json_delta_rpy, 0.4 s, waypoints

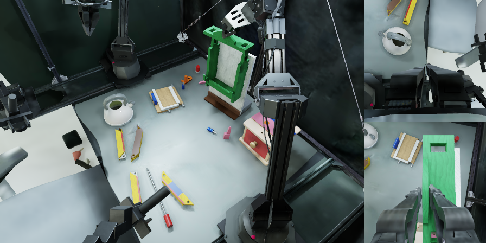R 208 5 382, -10 48 -87, 98 18 -1, 8. L -154 305 364, -34 -33 -88, -93 -3 37, 0. Camera -311 -529 794, 35 55 -76, 84 -55 -1

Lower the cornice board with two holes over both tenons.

{"right": {"position": {"x": 11.1, "y": 2.3, "z": -4.0}, "rotation": {"roll": 0.3, "pitch": -0.3, "yaw": 0.4}, "grip": 0.00}, "left": {"position": {"x": 0.1, "y": -1.1, "z": -0.2}, "rotation": {"roll": -0.2, "pitch": 0.0, "yaw": 0.2}}}
